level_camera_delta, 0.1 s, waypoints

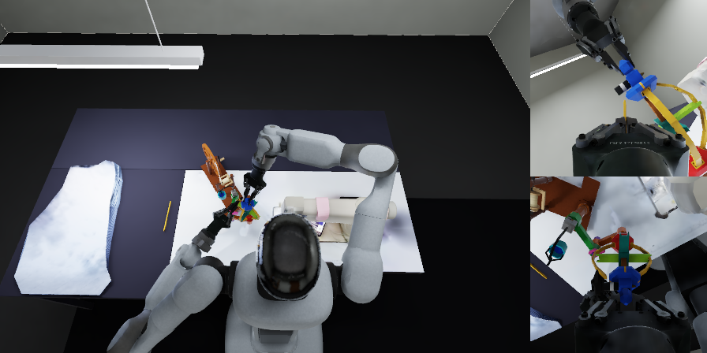R -74 1077 510, -31 88 -37, 81 3 -59, 19. L -119 1141 534, 65 -16 75, 66 61 -44, 3. Camera 1427, 0 87 50, 100 0 0

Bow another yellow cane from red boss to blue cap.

R500500500499500500481 L501506497515501518497
